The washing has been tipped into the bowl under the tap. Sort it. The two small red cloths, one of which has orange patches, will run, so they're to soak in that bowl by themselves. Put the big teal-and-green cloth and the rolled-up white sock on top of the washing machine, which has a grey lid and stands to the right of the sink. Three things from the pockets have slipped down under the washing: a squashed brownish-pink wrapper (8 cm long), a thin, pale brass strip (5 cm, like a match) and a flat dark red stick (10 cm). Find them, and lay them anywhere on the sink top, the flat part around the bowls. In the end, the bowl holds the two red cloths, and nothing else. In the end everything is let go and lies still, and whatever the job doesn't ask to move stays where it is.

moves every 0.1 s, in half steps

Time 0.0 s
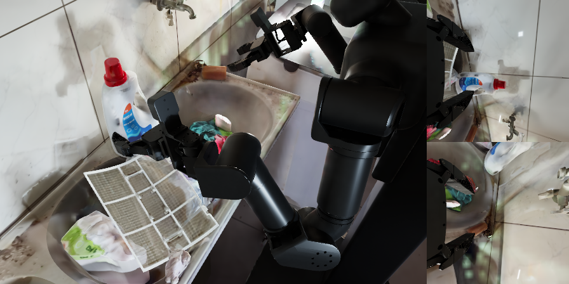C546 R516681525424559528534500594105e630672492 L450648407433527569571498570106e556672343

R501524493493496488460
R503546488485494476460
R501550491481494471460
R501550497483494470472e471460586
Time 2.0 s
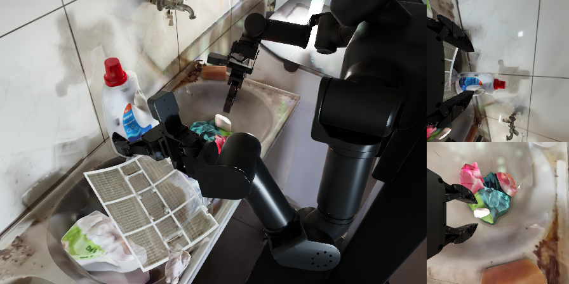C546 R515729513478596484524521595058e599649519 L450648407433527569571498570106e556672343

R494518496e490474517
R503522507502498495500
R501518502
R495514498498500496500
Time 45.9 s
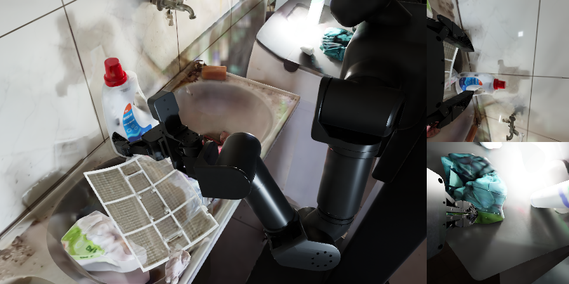C546 R664696609504599517584488553000e666598528 L450648407433527569571498570106e556672343

R511518500493500499500
R510518498
R506510498497500499540
R503504497497500499540
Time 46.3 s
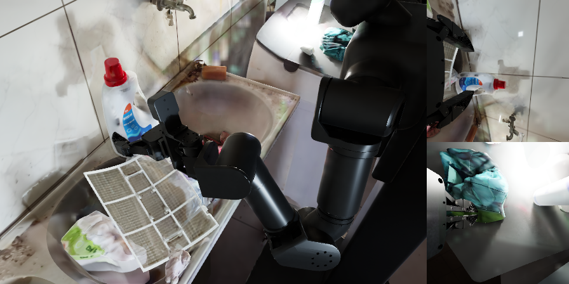C546 R666698609505599515584488553015e664599530 L450648407433527569571498570106e556672343

R500504496498500501540
R491506493497500503540
R491504493496500502540
R493504494498500501537
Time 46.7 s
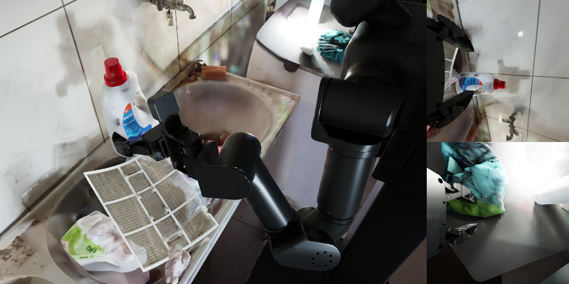C546 R666699609505599514584488553066e664599530 L450648407433527569571498570106e556672343

R493502499498498501524
R497502499500498500512
hold
hold
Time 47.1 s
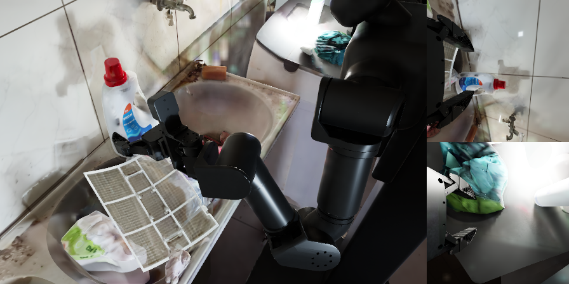C546 R665699609505599514583489554083e664599530 L450648407433527569571498570106e556672343

hold
hold
hold
R499450498504500500500
R496402495512502502500
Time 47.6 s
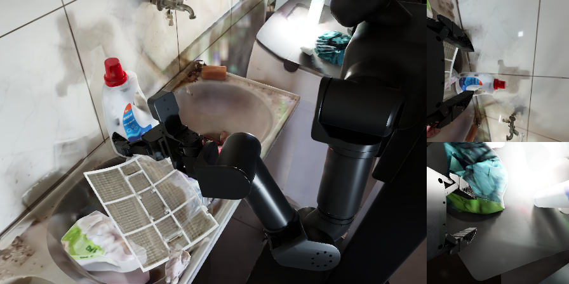C546 R665693608505599515583488554084e666597528 L450648407433527569571498570106e556672343

R481386491516502502500
R464394482516500502500
R448428474512498503500
R446456471510496504500e529482470
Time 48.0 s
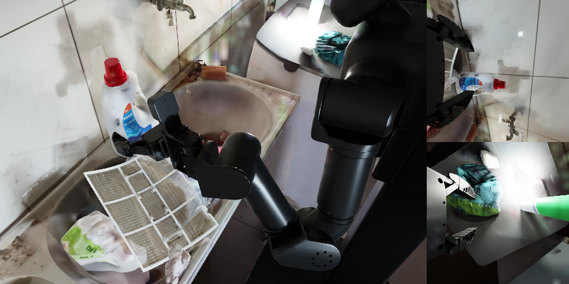C546 R657676603503597524584484552084e675593520 L450648407433527569571498570106e556672343

R442480466506496504500e520482476
R450488465506498500500
R448494464504498500500
R444496461505498502500
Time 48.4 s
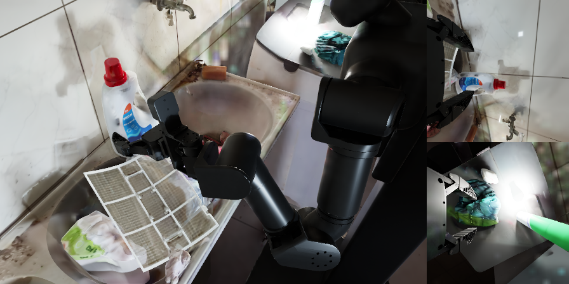C546 R645674595501596528583484553084e679591517 L450648407433527569571498570106e556672343

R447496462e511482485
R445496462505498502500e507476486
R451496462506496500500
R449498461
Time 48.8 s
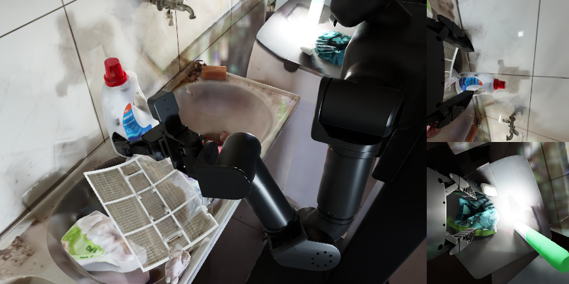C546 R632673588498595531583484554084e680589514 L450648407433527569571498570106e556672343

R446500460504498500500
R445500462
R446502460504498500500
R445504462
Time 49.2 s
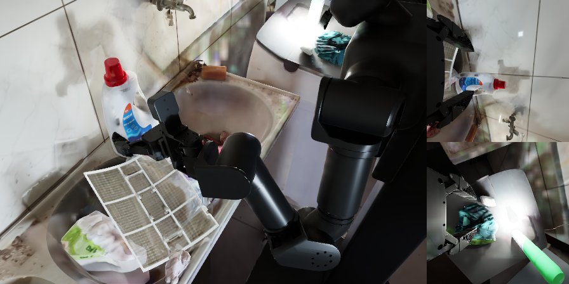C546 R620672580497594534583483553084e681588514 L450648407433527569571498570106e556672343

R443506459503496501500
R442506461504496500500
R442508460503496501460
R439510458500494500460
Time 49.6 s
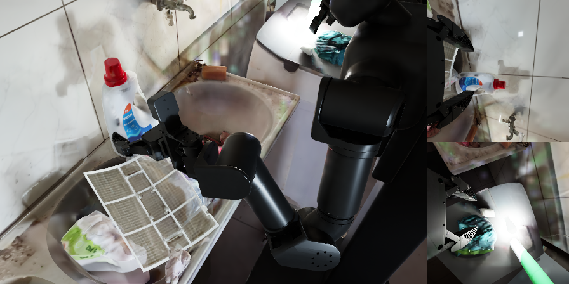C546 R608673572495593536582483555068e679589516 L450648407433527569571498570106e556672343

R441510462498492501460e477496523
R441512462496490502467e474498526
R443512463496490500479
R441512462496490500488
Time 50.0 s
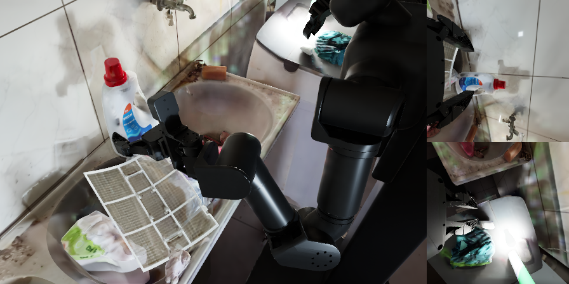C546 R596675564491594533578486560028e674590521 L450648407433527569571498570106e556672343

R439512463494490500495
R440514465494490500500
R438516467496492500500
R440516467496492500500
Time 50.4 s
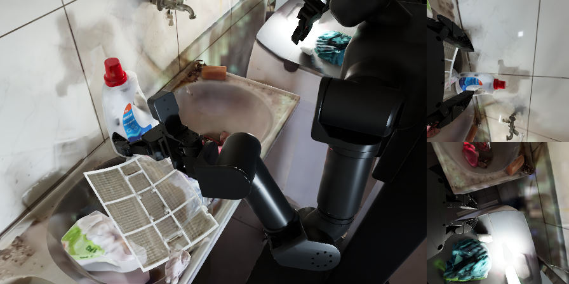C546 R583678557489595529574489566025e667594528 L450648407433527569571498570106e556672343

R440518467496490502500
R441518468496492502500
R442518466496492500500
R441518464496492500500
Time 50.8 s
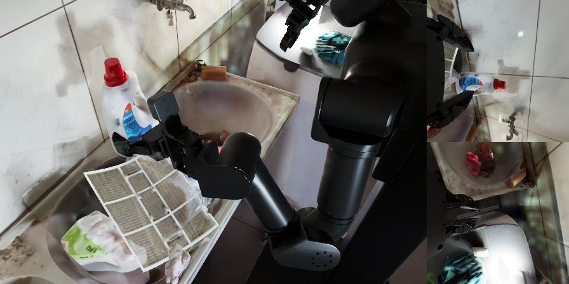C546 R571681549486596525570492571025e658599533 L450648407433527569571498570106e556672343

R440518467496492502500
R442520466496492500500
R444522465496492500500
R443522463494492500500
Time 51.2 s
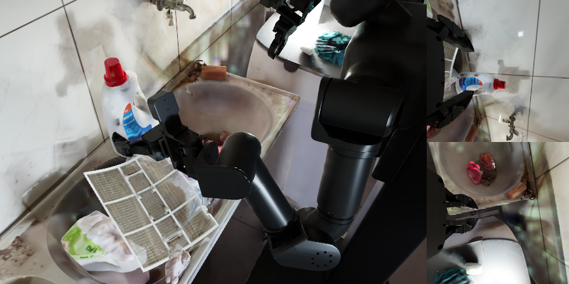C546 R559685541483597520566496575025e648604537 L450648407433527569571498570106e556672343

R446524464496492500500
R446526464496492500500
R449528461497492499500
R449528463499494498500
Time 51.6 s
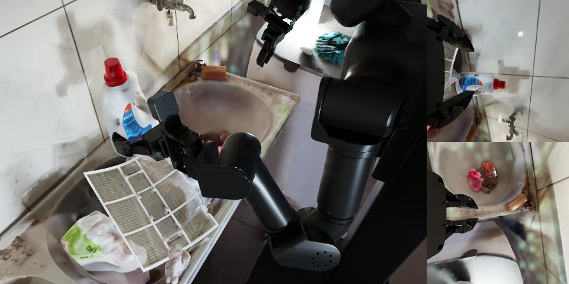C546 R549689535482597517562498579025e639609540 L450648407433527569571498570106e556672343

R451530460
R451532460502498495500e438546498
R454534459504498494500e435548495
R451534456503498497500
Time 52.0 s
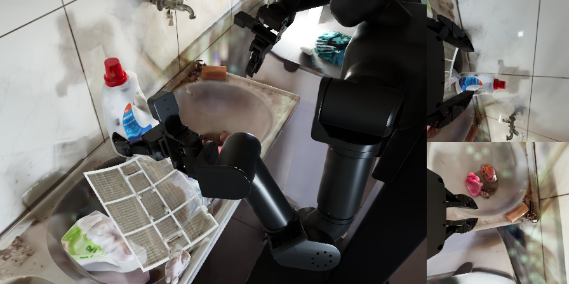C546 R538694526484597518560495580025e626617540 L450648407433527569571498570106e556672343

R453534457502498495500
R455536456504498494500
R457536455504498494500
R459538454504498494500
